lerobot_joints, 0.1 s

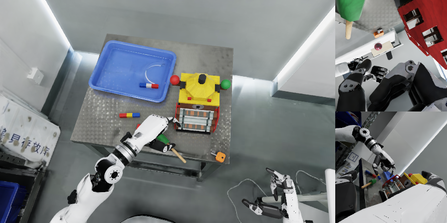R joints 9 -15 -28 -100 -24 -39 40, 324 -275 176, 24 96 15, 72 -28 64, 105, tips -4 64 214, -2 190 204, -15 117 145, -33 120 143, -51 125 142. L joints -20 5 -25 -120 -48 28 -36, 445 -24 101, 3 -95 -30, 90 -10 42, 58, tips 86 87 178, 89 172 184, 74 120 126, 90 120 117, 107 125 111. Camera 220 -48 799, 40 9 -91, 21 -98 0
{"right_j1.pos": 8.9, "right_j2.pos": -15.0, "right_j3.pos": -28.1, "right_j4.pos": -100.1, "right_j5.pos": -24.4, "right_j6.pos": -39.4, "right_j7.pos": 39.9, "right_grip.pos": 100, "right_thumb_x.pos": -4.0, "right_thumb_y.pos": 64.2, "right_thumb_z.pos": 214.5, "right_index_x.pos": -1.6, "right_index_y.pos": 189.6, "right_index_z.pos": 204.3, "right_middle_x.pos": -15.4, "right_middle_y.pos": 116.8, "right_middle_z.pos": 145.3, "right_ring_x.pos": -33.1, "right_ring_y.pos": 120.0, "right_ring_z.pos": 143.2, "right_little_x.pos": -50.7, "right_little_y.pos": 124.7, "right_little_z.pos": 142.5, "left_j1.pos": -20.3, "left_j2.pos": 5.0, "left_j3.pos": -24.5, "left_j4.pos": -119.7, "left_j5.pos": -47.5, "left_j6.pos": 28.1, "left_j7.pos": -36.2, "left_grip.pos": 56, "left_thumb_x.pos": 86.1, "left_thumb_y.pos": 86.5, "left_thumb_z.pos": 177.9, "left_index_x.pos": 88.8, "left_index_y.pos": 171.5, "left_index_z.pos": 183.6, "left_middle_x.pos": 74.2, "left_middle_y.pos": 119.9, "left_middle_z.pos": 126.0, "left_ring_x.pos": 89.7, "left_ring_y.pos": 120.5, "left_ring_z.pos": 117.1, "left_little_x.pos": 107.4, "left_little_y.pos": 124.6, "left_little_z.pos": 110.7}

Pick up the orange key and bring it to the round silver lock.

{"right_j1.pos": 8.9, "right_j2.pos": -15.0, "right_j3.pos": -28.1, "right_j4.pos": -100.1, "right_j5.pos": -24.4, "right_j6.pos": -39.4, "right_j7.pos": 39.9, "right_grip.pos": 100, "right_thumb_x.pos": -4.0, "right_thumb_y.pos": 64.2, "right_thumb_z.pos": 214.5, "right_index_x.pos": -1.6, "right_index_y.pos": 189.6, "right_index_z.pos": 204.3, "right_middle_x.pos": -15.4, "right_middle_y.pos": 116.8, "right_middle_z.pos": 145.3, "right_ring_x.pos": -33.1, "right_ring_y.pos": 120.0, "right_ring_z.pos": 143.2, "right_little_x.pos": -50.7, "right_little_y.pos": 124.7, "right_little_z.pos": 142.5, "left_j1.pos": -33.6, "left_j2.pos": 2.6, "left_j3.pos": -35.6, "left_j4.pos": -117.5, "left_j5.pos": -55.5, "left_j6.pos": 38.1, "left_j7.pos": -48.1, "left_grip.pos": 51, "left_thumb_x.pos": 86.1, "left_thumb_y.pos": 87.4, "left_thumb_z.pos": 177.9, "left_index_x.pos": 88.7, "left_index_y.pos": 170.7, "left_index_z.pos": 183.5, "left_middle_x.pos": 74.2, "left_middle_y.pos": 119.9, "left_middle_z.pos": 126.0, "left_ring_x.pos": 89.7, "left_ring_y.pos": 120.5, "left_ring_z.pos": 117.1, "left_little_x.pos": 107.3, "left_little_y.pos": 124.6, "left_little_z.pos": 110.7}
